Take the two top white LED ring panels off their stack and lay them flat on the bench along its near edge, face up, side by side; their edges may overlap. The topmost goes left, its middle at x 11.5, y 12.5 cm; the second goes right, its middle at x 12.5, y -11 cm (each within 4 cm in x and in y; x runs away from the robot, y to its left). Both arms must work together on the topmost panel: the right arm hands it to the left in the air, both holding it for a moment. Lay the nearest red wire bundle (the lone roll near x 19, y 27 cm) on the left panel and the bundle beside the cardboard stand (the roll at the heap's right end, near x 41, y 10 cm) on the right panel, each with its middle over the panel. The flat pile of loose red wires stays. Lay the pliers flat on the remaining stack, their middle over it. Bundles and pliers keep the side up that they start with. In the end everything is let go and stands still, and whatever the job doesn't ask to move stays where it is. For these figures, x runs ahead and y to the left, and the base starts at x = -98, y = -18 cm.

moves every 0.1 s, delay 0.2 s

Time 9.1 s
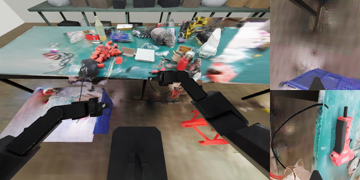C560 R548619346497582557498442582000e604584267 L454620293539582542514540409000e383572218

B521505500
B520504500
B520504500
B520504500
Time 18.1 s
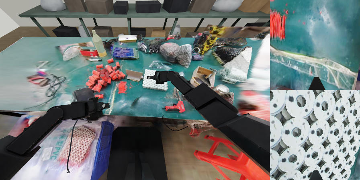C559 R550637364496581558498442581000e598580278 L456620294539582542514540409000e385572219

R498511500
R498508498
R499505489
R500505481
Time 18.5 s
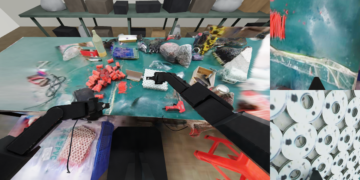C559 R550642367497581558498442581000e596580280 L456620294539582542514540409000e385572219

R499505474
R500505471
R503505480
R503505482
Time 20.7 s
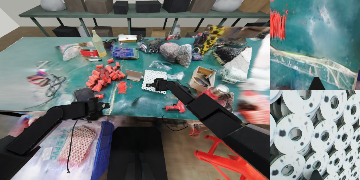C559 R549642350496581559497441581000e602585268 L456620294539582542514540409000e385572219

R503503498
R503503498
R501490499
R499476500
R497476489504500500514
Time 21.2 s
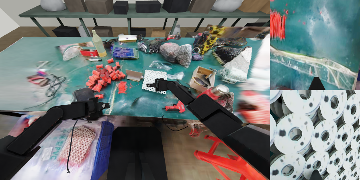C559 R549642349497582558497442582000e603586267 L456620294539582542514540409000e385572219

R495478480509499501510
R493487472507498501509
R495488472507498501510
R494482475509499502510
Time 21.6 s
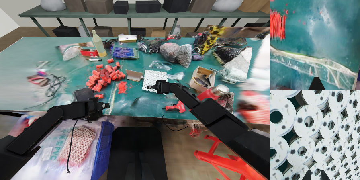C559 R551639341499581558497442581010e606586261 L456620294539582542514540409000e385572219

R495482478508499501507
R494494481508499501507
R494498489510499501506
R494511494508498501505
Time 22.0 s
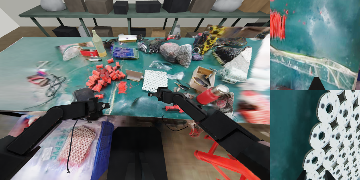C559 R551638329499577564497436577020e610588250 L456620294539582542514540409000e385572219

R494521499507498501500
R497515514511500500500
R497508522515501500500
R489501525516499502500
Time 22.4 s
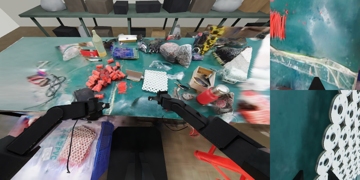C559 R552642328498568573497427568024e611589245 L456620294539582542514540409000e385572219

R487501524516499502500
R491497515515500501492
R492494506513500501492
R490489500513499501487
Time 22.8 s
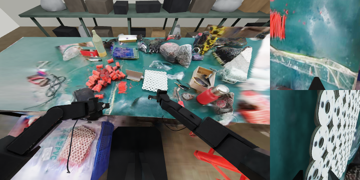C559 R553643336498549587497413549024e608592244 L456620294539582542514540409000e385572219

R489486502513499502492
R487480505514499503493
R488477507515499502500
R488475505516499502492
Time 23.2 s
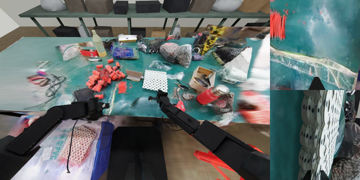C559 R553640335499533594497406533008e607593241 L456620294539582542514540409000e385572219

R489475503516499502494
R489474500516499502500
R490471499518499502500
R490478503512499503500
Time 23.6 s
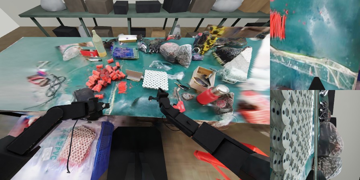C559 R553632335497513599497401513004e606594239 L456620294539582542514540409000e385572219

R489488506505500503497
R490489506503500502497
R490488507503500503497
R491488507504499503497
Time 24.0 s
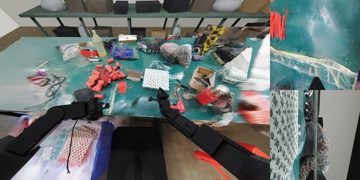C559 R552629333497503600497400503004e605595238 L456620294539582542514540409000e385572219

R491488507504499502497
R493492505
R496494503
R498494504
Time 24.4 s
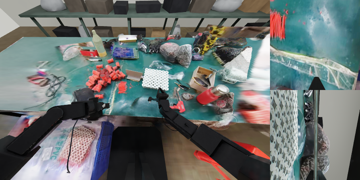C559 R551628333497502600498400502004e604595238 L456620294539582542514540409000e385572219

R499494504
R499495504
R499496502
R500498500
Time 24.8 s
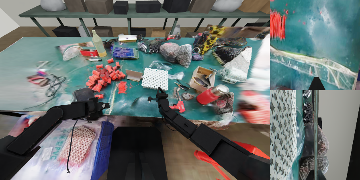C559 R550627334496501600499400501004e604595238 L456620294539582542514540409000e385572219

R500499500
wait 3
R496500493 L505499506
R492500486 L511498512500501500500
R485503474499498501497 L522496524501503499500
R480506464498497501497 L529497530500503498500
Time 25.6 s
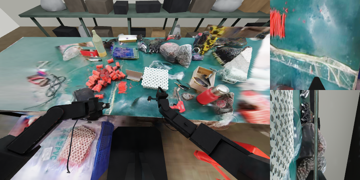C559 R550626334496500600498400500004e604595238 L455620294537583542513540409000e385572219

R475509452497497501497 L538497539500503497500
R470509446498496501497 L541497545500503498500
R466508443498495502497 L546496548500503497500
R467508443497495502497 L545497547499504498500
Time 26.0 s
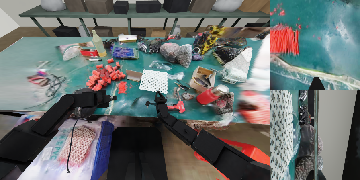C559 R544625322495498600497400498004e603596231 L466618307539583540508541409000e392580235

R469507444497496502497 L543498546498504499500
R470507445498496502497 L543497548499503499500
R473511451498496502497 L543499544499503499500
R477516458497497501497 L541501541499504499500
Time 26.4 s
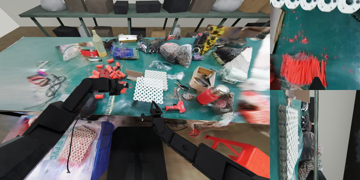C559 R533627302490498599498400498004e600598220 L481616325542582538503541409000e406585256

R485520471494498499497 L534507530499503499500
R490523480492498499497 L527511521
R497520487491499499497 L521517508
R498519491489500498497 L520519502
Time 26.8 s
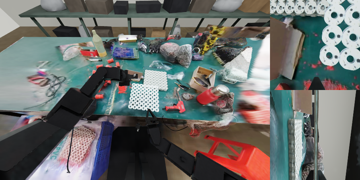C559 R526630290487499599499400499004e597599213 L494615340544581538500542409000e418585272

R497516491489499499497 L519519500
R497511492490499501497 L520519500
R498509493487499499514 L521519500
R498508493484499498511 L520519500
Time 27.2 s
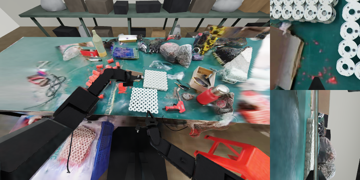C559 R526636289488512598496401512004e597599213 L500622343544582538500542409000e423586274

R498507495483499499519 L520519500
R502513496481499499511 L520519500
R505510489485500498508 L520519500
R507505483490500498500 L521519499
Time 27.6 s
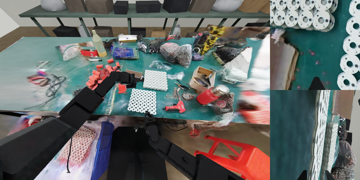C559 R523641288487535593495406535020e597599212 L505629344544582537500541409000e428587275

R506505477490500499500 L520519499
R508509473488499498500 L520519499
R505499479486500499505 L515512499
R503488489485501500505 L509504499
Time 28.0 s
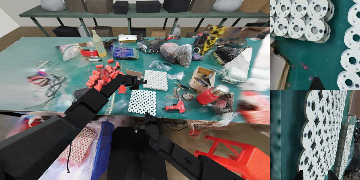C559 R523641284488548587494412547024e598598211 L510636344544582537500541409000e432588277

R497487502482503504510 L506498501
R494496510477504506508 L506498501
R492498519478506506512 L506498501
R490496523479506506509 L506498501
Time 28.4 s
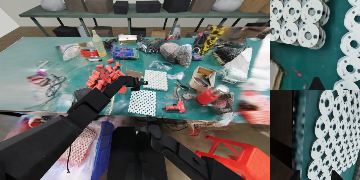C559 R524642279489571570496429571033e598598211 L512639343544582536500540408000e434589277

R491501518477505505513 L506498501
R493504517476506504509 L505499500
R495507516478506503510
R496510512481504503506
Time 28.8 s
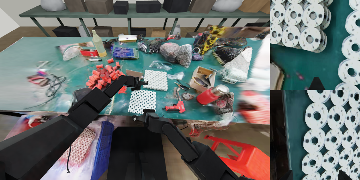C559 R520640286487589544506457590047e588603218 L513638344544582536500540408000e435588277

R498511505485502502506
R500511503489502500500
R498509498493501500500
R498508496496500500500
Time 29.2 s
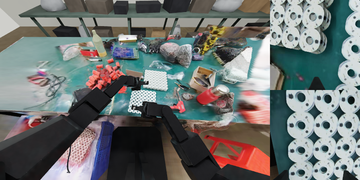C559 R519640291486596525513477597055e578606226 L513638344544582536500540408000e435589278

R499507494497499500500
R499506495497499500500
R499506495497499500500
R499504496
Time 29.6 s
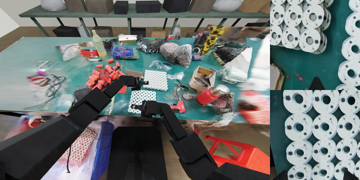C559 R518641292486597522514480597056e577607227 L513638344544582536500540408000e435589278

R499502497
R499501498
R500501498
hold
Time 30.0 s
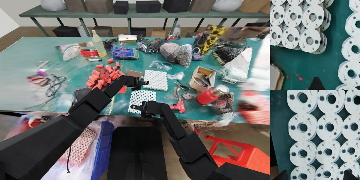C559 R518642291486597520514482597056e577607227 L513638344544582536500540408000e435589278

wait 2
R496503499 L498507500
R492506499 L496514500500501500500
R489508499500501500500 L493520499
R488507498 L490521500499501501500
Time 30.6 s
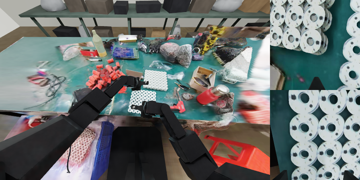C559 R518643291486597520514482597056e576607227 L514639344545581536500541409000e435588278

R492507498 L491517499
R497507499 L491513499
R500507499 L493509499
R500506499e496501497 L493510497
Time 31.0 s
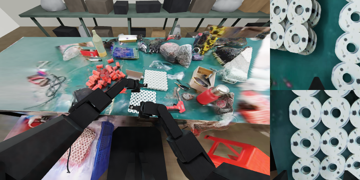C559 R515645291485597520515482597056e574607227 L513646343546581535498540409000e435588278

R501505499e495501496 L493508493
R499502499 L493506490
R501502498 L494506487
R502503498 L492506485
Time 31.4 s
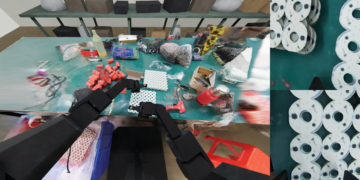C559 R514646292485597520514482597056e573607227 L513647343546581536498541409000e435589278

R502503498 L490507485
R502502498 L489510484
R501502498 L489512484
L488514482
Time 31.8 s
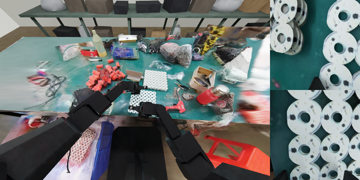C559 R514647291485597520514482597056e573608227 L513647340547581536499542409000e434590275

L487515481498500502500
Re494501496 L487517479497500503500
Re494501496 L488517479497500503500
L490517480496501502500
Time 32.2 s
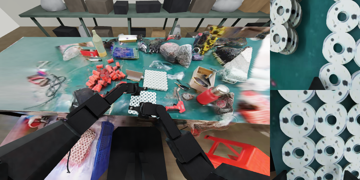C559 R514647291485597520514482597057e573608226 L513647338547579538500543410000e433591272

L491517481496501502500
L490518482495501502500
L490518482495501502500
L490518482496501502500
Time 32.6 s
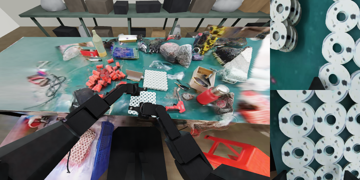C559 R514647291485597520514482597057e571608225 L512647338546579540500545410000e433592271

L490518482496501503500
L491518482495501503500
L491518482495501502500
R501499500 L491518482495501502500
R502496501 L491518482495501503500
R501493501 L490518482496501503500
R501490503 L491518483496501503500
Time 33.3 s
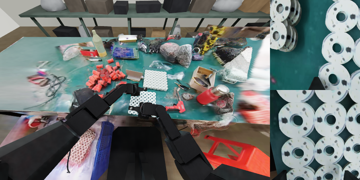C559 R514647291486597520513482597057e571608225 L512647337547579539500545410000e432592271

R499485503504501500500 L490518483496500502500
R497480504508501501500 L490518484496500502500
R496481502515500500500 L490517484495500503500
R496484501521499498500 L490517485495501503500
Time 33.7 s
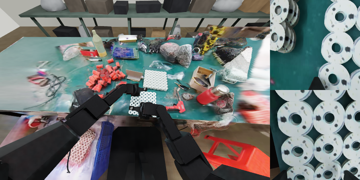C559 R515645290488597520514481597057e571608224 L513647337547579539500544410000e432592271

R497485498523498498493 L491516485496501503500
R501489494521497497493 L490516488496500503500
R500496488519497496487 L491514489496500503500
R499498491520497496492 L492513491496500503500
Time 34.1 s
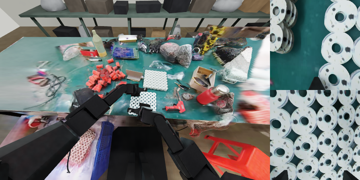C559 R514640292491588548516454587053e575607218 L513647336547579538499544410000e432592271

R498500492520497496486 L492512493496500502500
R500504492519497495491 L493510495497499502500
R500510493519497495486 L494507498497499502500
R502512497520498494491 L495504500497499502500
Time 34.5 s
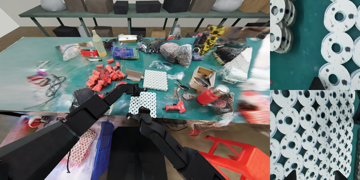C559 R514636292495567574514427567036e581605213 L512647336547580538499543410000e432592271

R501512495517498494482 L496486511
R499509492514498494488 L496468521
R499503491513498495489 L492455524
R499500492514498496500 L489446523503499498500
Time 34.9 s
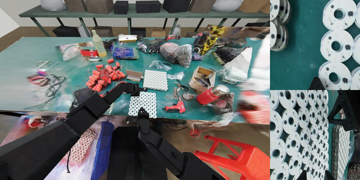C559 R514636293498542591509410542014e582604211 L511647336544583533497539408000e433591273

R501497494514498495492 L481452512505502497500
R501497495513498495500 L471459507507503497500
R501492497513499496500 L457470502513505496500
R502491499511499496500 L455474498518508494500
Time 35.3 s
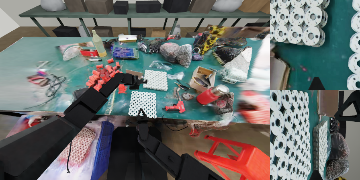C559 R513633292499521598505402521000e582604211 L509630342547582534496540409000e429587276

R501489500511498497500 L457483490517508496500
R501487500512498497500 L464493484514508497500
R502494501506499497500 L478495485509507497500
R503500503 L482495490507505499500
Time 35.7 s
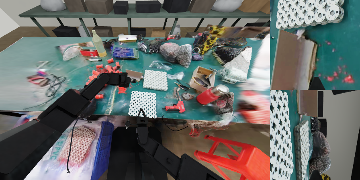C559 R513628290499504600502400504000e581604211 L494620343558567547492561421000e412582270

R503500502 L490496495504502500500
R502499502 L493501493
R502499502 L496502495
R502499502 L496501496
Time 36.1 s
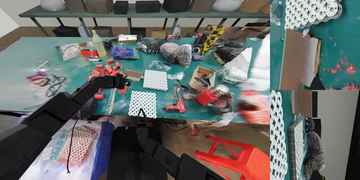C559 R513627290499501600501400501000e582604212 L489618341562561549490568428000e405579266

R502499502 L496501496
L495501496
L496501497
L496501499
